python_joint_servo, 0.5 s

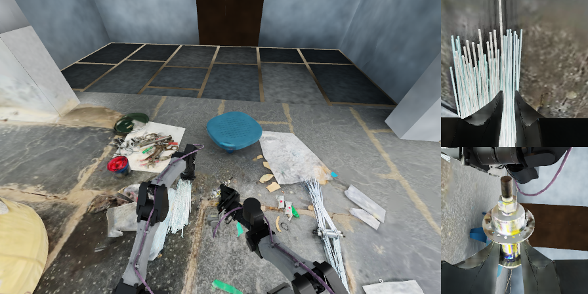R joints 25 76 29 40 -24 -92, 355 -44 220, 65 75 -11, 9 7 99, 23. L joints -13 147 131 -57 -8 -17, 520 145 22, 31 8 -95, 9 -99 -6, 12. Camera -44 -53 876, 70 2 -71, 3 -100 0
right.servo_j([0.438, 1.326, 0.505, 0.699, -0.421, -1.605])
right.gripper.move(0.023)
left.servo_j([-0.225, 2.563, 2.284, -0.999, -0.148, -0.292])
left.gripper.move(0.012)

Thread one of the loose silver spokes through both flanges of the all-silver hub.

right.gripper.move(0.000)
left.servo_j([-0.223, 2.546, 2.281, -0.997, -0.149, -0.292])
left.gripper.move(0.013)
